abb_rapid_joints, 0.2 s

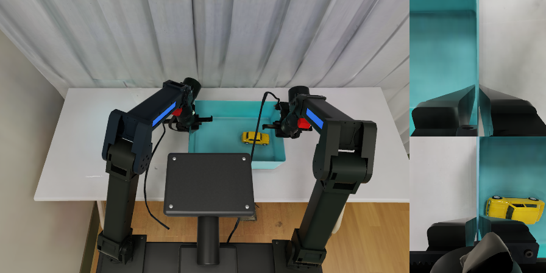R joints -4 123 80 -44 -7 -3, 402 -252 77, 9 10 -99, 0 100 10, 2. L joints -22 133 101 -57 7 -21, 408 75 84, -2 -11 -99, -1 99 -11, 3. Camera 2 0 875, 44 3 -90, 3 -100 -1
T_ROB_R: MoveAbsJ [-4.0,123.2,80.4,-43.6,-7.1,-3.1], vmax, fine, tool0;
T_ROB_R: g_MoveTo 2.3;
T_ROB_L: MoveAbsJ [-21.6,133.1,100.8,-57.4,6.6,-20.7], vmax, fine, tool0;
T_ROB_L: g_MoveTo 2.5;

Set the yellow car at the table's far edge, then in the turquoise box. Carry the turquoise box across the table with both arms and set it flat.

T_ROB_R: MoveAbsJ [-4.1,123.6,80.8,-41.6,-7.9,-3.6], vmax, fine, tool0;
T_ROB_R: g_MoveTo 0.0;
T_ROB_L: MoveAbsJ [-21.7,133.4,100.6,-56.0,6.1,-21.7], vmax, fine, tool0;
T_ROB_L: g_MoveTo 0.0;
